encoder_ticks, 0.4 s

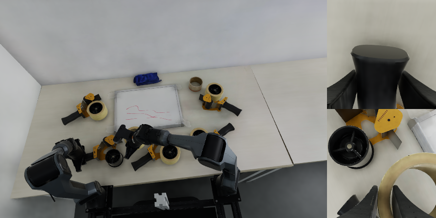R joints 64 110 -81 3 39 -3, 203 128 136, 18 40 -90, 90 -44 -2, 16. L joints 24 91 -29 5 31 -86, 184 391 31, -1 0 -100, 98 19 -1, 47. Camera -114 -22 1001, 50 -3 -87, -9 -100 -2
2773,3299,1126,2083,2490,2011,16,2318,3085,1718,2104,2399,1067,47

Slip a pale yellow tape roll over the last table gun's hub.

2773,3281,1110,2073,2498,2012,0,2318,3084,1718,2104,2399,1067,3
